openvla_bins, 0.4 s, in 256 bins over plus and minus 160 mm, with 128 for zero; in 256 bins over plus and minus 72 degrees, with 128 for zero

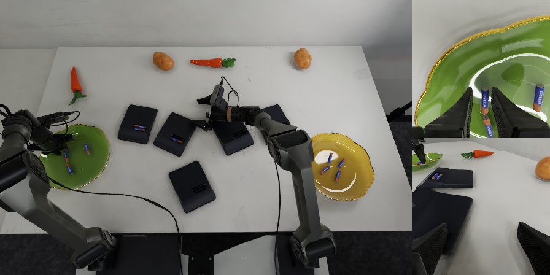R -37 -101 958, -91 -9 40, 27 -87 41, 93. L -523 47 886, -1 40 91, 95 -27 13, 23. Camera 857, 0 -41 -91

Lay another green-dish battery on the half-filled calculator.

128 128 128 128 128 128 239 128 130 131 128 128 128 55
